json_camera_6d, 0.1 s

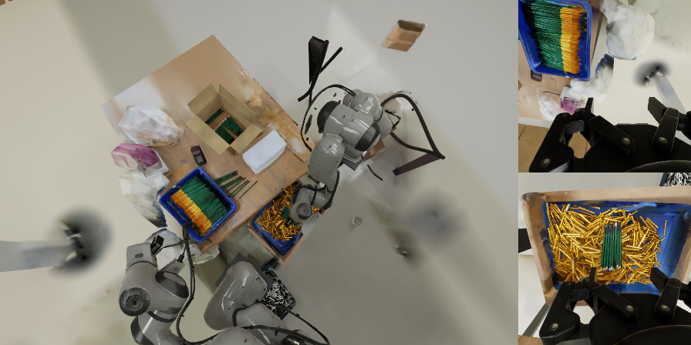R 190 244 1353, -1 24 97, -66 73 -18, 89. L -416 287 901, -34 -8 94, -61 77 -16, 89. Camera 1330, 0 -24 -97
{"right": {"position": [0.190, 0.244, 1.353], "rotation": [0.751, 0.643, -0.151, -0.660, 0.728, -0.185], "gripper": 0.089}, "left": {"position": [-0.416, 0.287, 0.901], "rotation": [0.712, 0.629, 0.311, -0.613, 0.773, -0.162], "gripper": 0.089}}

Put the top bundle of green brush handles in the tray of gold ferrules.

{"right": {"position": [0.193, 0.239, 1.354], "rotation": [0.755, 0.637, -0.157, -0.656, 0.736, -0.167], "gripper": 0.089}, "left": {"position": [-0.416, 0.287, 0.901], "rotation": [0.712, 0.630, 0.311, -0.613, 0.773, -0.162], "gripper": 0.089}}
